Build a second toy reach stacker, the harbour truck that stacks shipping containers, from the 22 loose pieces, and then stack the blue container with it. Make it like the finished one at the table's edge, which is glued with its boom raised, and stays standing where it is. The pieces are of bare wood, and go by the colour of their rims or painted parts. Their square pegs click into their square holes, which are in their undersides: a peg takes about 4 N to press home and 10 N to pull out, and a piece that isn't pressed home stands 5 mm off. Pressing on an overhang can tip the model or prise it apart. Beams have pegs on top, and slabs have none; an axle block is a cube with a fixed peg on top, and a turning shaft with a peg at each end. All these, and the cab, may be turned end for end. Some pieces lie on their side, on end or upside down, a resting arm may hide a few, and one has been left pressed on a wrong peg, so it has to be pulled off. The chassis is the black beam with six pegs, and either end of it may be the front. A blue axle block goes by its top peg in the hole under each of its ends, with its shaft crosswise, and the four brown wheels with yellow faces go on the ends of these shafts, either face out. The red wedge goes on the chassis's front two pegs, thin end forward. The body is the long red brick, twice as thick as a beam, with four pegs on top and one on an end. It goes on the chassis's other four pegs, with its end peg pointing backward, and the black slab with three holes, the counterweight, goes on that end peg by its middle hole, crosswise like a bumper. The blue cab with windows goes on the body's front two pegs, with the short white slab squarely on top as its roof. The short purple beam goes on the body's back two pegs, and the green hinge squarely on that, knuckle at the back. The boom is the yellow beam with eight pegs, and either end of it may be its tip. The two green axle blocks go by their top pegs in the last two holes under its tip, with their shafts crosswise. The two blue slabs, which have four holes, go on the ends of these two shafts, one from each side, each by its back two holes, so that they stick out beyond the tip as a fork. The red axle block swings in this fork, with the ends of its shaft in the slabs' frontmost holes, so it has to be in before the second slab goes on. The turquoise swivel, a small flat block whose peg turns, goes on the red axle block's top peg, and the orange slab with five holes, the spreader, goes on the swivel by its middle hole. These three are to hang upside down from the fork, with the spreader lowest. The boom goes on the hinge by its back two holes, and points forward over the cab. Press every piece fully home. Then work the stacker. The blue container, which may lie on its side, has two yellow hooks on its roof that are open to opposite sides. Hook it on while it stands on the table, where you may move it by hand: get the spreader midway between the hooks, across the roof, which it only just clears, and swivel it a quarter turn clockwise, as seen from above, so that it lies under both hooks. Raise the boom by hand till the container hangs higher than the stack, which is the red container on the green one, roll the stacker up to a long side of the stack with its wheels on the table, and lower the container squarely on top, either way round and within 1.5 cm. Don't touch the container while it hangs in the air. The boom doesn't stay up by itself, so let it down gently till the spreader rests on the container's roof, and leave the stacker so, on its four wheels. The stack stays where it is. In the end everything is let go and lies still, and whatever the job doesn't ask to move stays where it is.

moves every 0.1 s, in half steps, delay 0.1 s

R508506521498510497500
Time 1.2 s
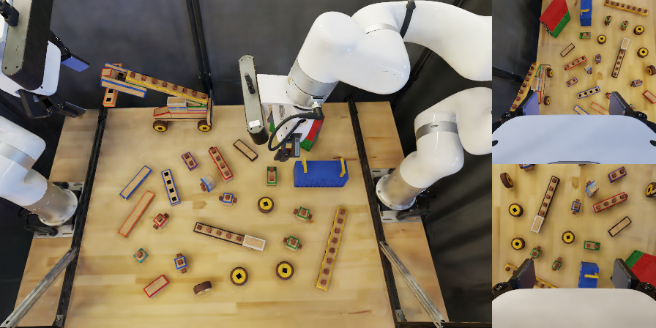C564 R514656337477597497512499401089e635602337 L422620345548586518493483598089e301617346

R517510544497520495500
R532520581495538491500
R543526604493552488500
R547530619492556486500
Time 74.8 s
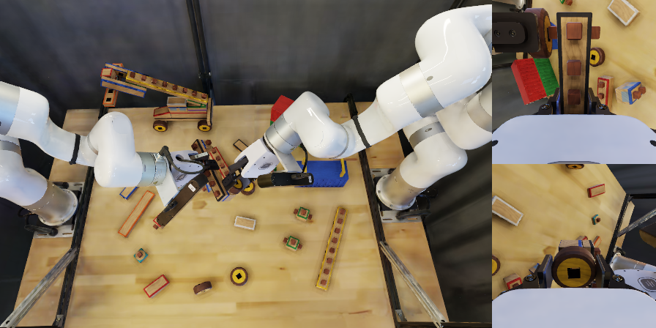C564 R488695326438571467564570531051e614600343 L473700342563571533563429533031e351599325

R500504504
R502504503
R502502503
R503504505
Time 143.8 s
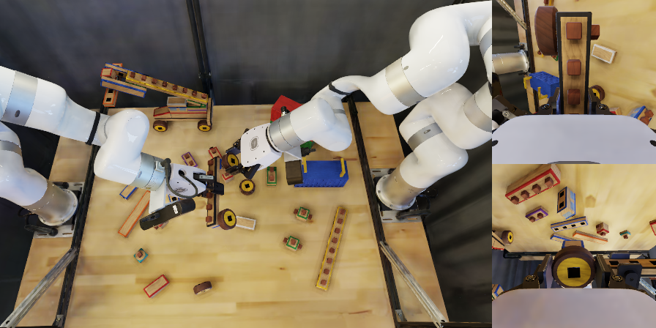C564 R485696344429570496497501600051e611600346 L478700325570571504571430503031e358599329

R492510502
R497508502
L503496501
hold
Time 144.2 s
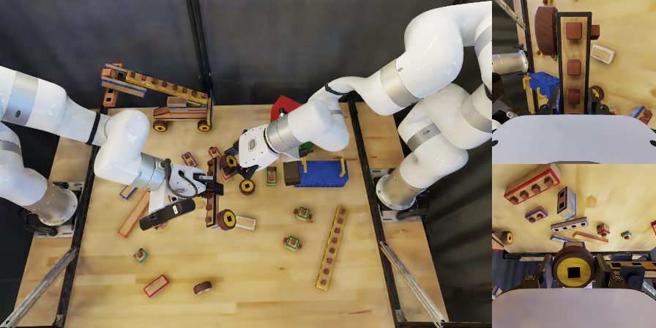C564 R484697344429570497497501600051e609600346 L478700325570571504571430503031e359599329

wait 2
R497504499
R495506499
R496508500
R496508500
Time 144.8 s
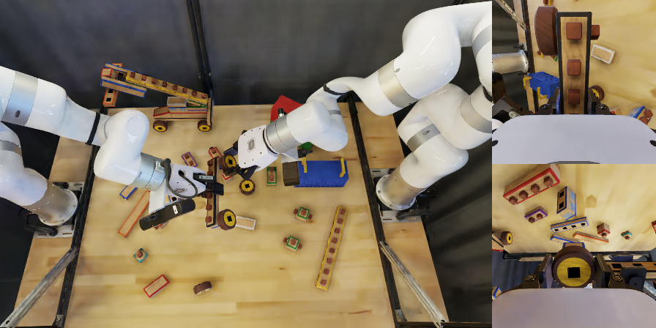C564 R483698344429570497497502600051e608600346 L478700325570571504571430503031e358599329

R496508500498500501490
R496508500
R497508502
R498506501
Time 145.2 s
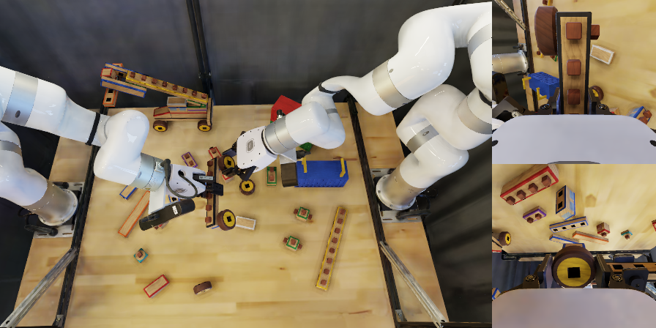C564 R482699344428570496497503600051e605601345 L477701325570572504571430504031e358599329

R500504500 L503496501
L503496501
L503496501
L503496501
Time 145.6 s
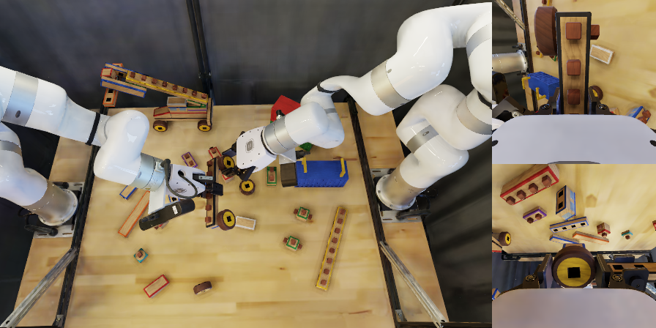C564 R482699344428570496497502600051e605601345 L477701325570572504572430504031e359599329

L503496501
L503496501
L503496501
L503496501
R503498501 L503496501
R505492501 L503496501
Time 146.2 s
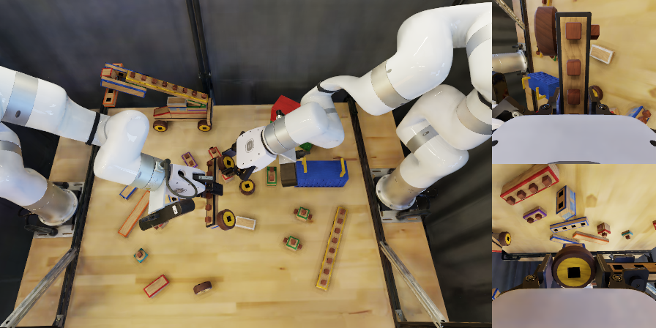C564 R482699344428570496497502600051e605601345 L477701325570572504571430504031e359599329

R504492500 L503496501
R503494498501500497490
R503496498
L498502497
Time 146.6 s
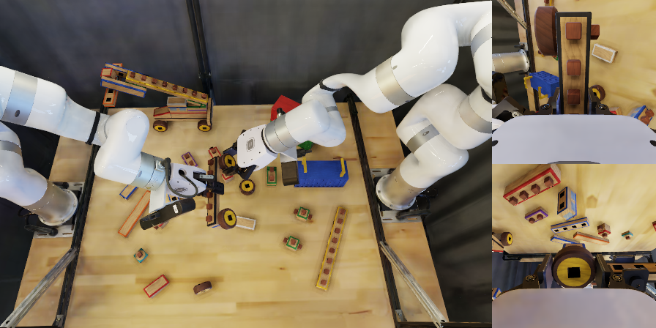C564 R483698345429571497497502600051e607601346 L478700325570571504571430503031e358599329

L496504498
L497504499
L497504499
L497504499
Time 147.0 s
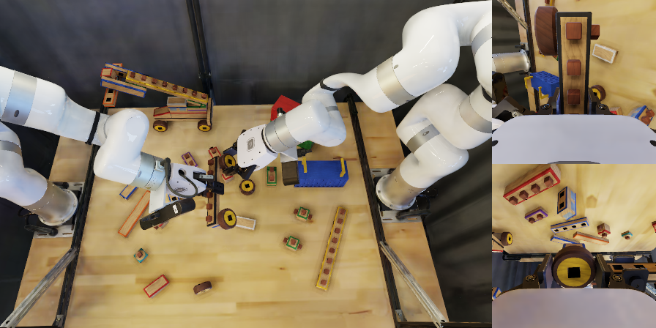C564 R483698344429571497497502600051e607601346 L478699325570571504571429503031e358599329

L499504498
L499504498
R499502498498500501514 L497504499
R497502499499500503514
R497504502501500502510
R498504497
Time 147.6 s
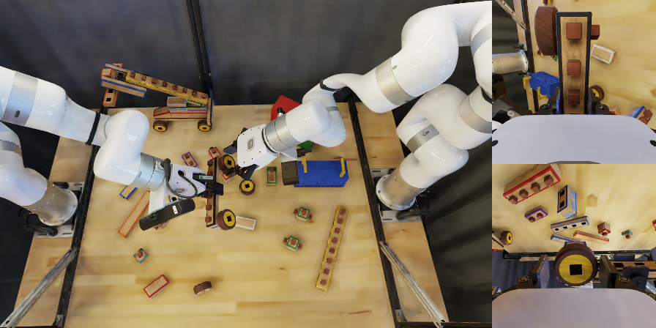C564 R483698345429570496497502600061e607601346 L478700325570571504571430503031e358599329

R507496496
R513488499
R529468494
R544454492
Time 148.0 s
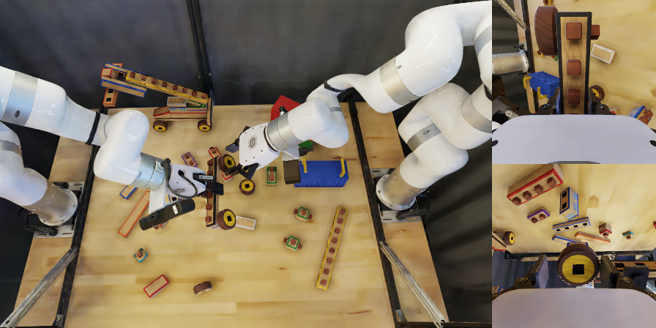C564 R484697346429570497497502600063e609600346 L478700325570571504571430503031e358599329

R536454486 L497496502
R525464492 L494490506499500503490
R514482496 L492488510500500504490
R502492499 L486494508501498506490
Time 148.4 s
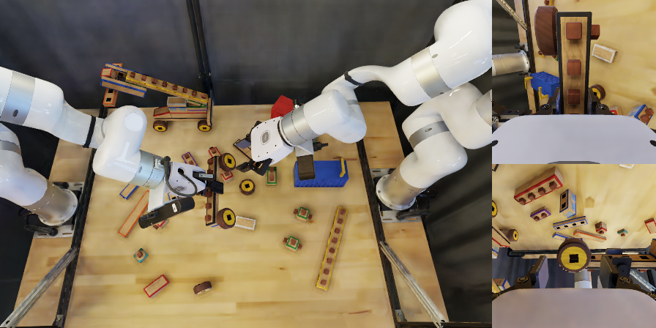C564 R492690345429570497497502600063e624601349 L478698326570572504571430503031e357599328

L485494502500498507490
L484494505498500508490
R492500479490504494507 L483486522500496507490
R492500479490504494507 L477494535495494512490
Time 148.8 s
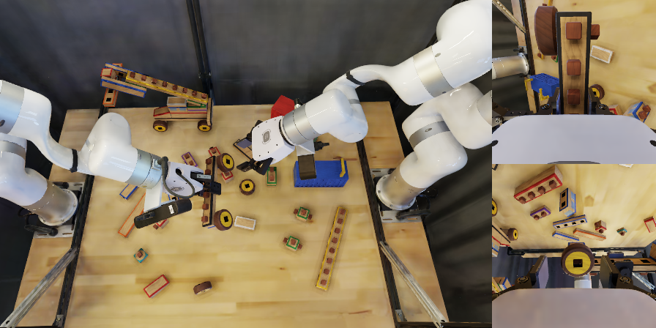C564 R492689344430571496497503600064e624601350 L476696324567574503574432501031e350599328

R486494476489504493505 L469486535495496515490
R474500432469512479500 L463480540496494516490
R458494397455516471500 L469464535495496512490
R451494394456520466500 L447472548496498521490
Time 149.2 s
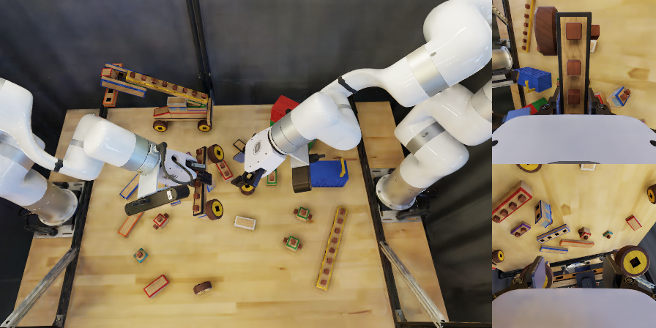C564 R489690330439578486505522597069e619601352 L469694331558582503582442503031e340599336

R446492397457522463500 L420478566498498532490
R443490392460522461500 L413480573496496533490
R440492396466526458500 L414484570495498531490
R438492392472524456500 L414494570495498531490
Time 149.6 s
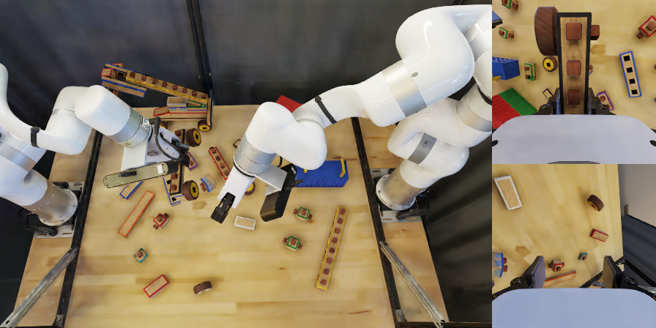C564 R481690305463586465533548581069e603602340 L451692344535594503594465503031e327603344

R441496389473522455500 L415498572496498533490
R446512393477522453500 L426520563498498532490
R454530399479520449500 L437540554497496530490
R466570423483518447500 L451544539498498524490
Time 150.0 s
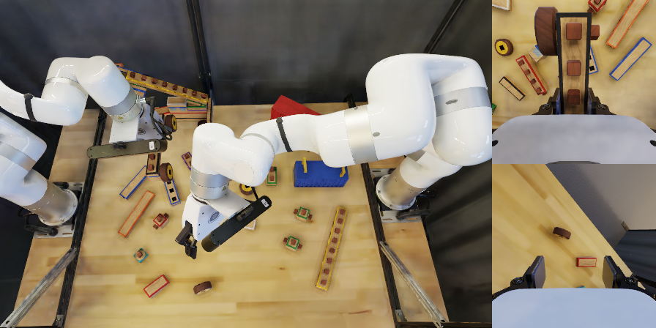C564 R471691282488585449566545560069e583613319 L433695358510599501599490504031e323605346

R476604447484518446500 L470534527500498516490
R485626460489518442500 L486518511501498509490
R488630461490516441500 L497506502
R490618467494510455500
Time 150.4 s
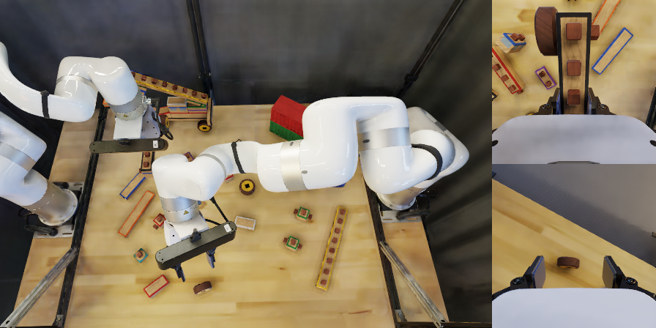C564 R467711272516577438589517543069e561633316 L427701362500600501600500505031e326603345

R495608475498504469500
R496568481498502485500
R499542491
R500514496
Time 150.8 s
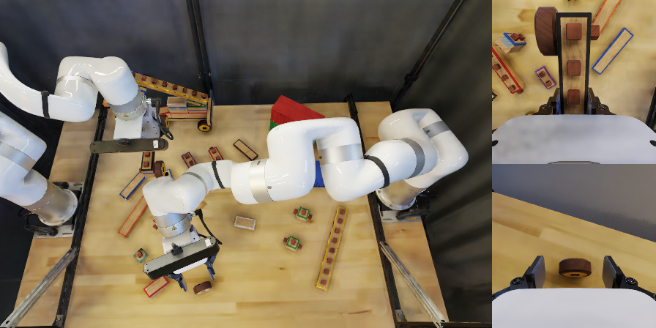C564 R466730268528571435592499539069e549652319 L427701362500600501600500505031e327603345

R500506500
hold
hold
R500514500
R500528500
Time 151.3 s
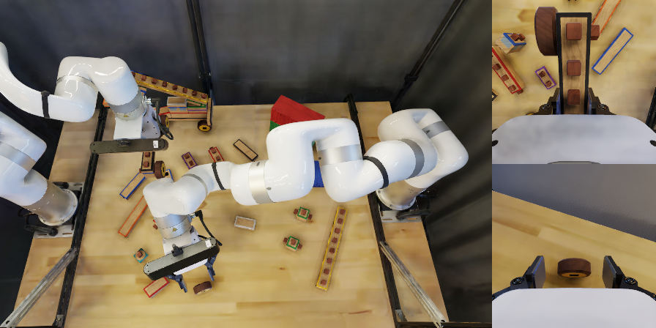C564 R466731268528571435592500539069e548653319 L427701362500600501600500505031e327603345

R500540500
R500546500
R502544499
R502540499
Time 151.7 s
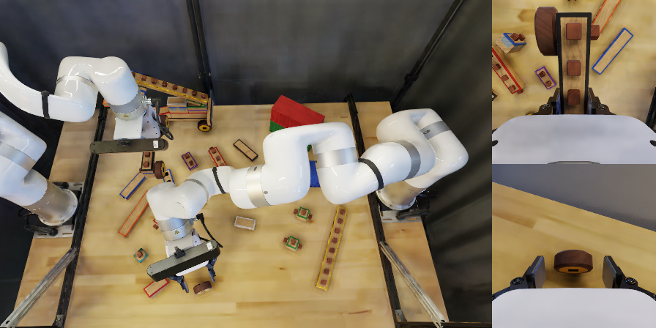C564 R465739268528571435592500539069e547657319 L427701362500600501600500505031e327603345

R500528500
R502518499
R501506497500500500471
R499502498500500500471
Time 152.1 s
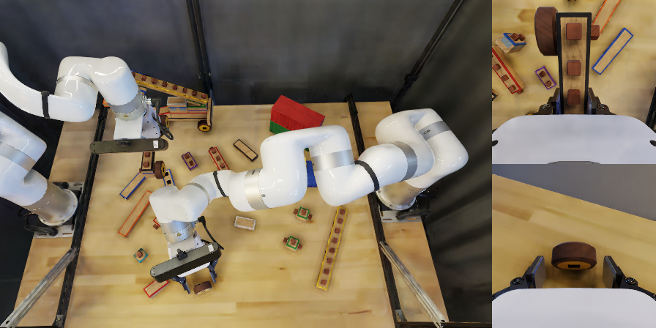C564 R466743268528571435592500539065e547659319 L427701362500600501600500505031e327603345

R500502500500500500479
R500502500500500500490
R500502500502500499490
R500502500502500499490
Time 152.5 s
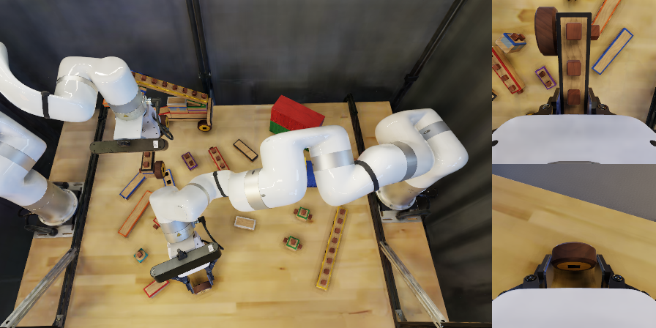C564 R466744268528571435592500539051e546660319 L427701362500600501600500505031e327603345

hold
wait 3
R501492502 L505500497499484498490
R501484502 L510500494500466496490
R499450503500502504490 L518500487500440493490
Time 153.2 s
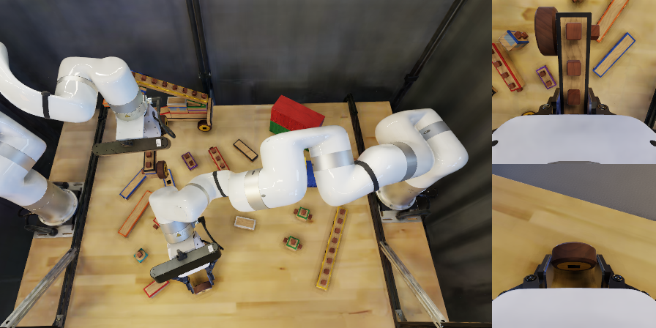C564 R466743268528571436592499539051e546660319 L428701361501600500599499511031e327603345

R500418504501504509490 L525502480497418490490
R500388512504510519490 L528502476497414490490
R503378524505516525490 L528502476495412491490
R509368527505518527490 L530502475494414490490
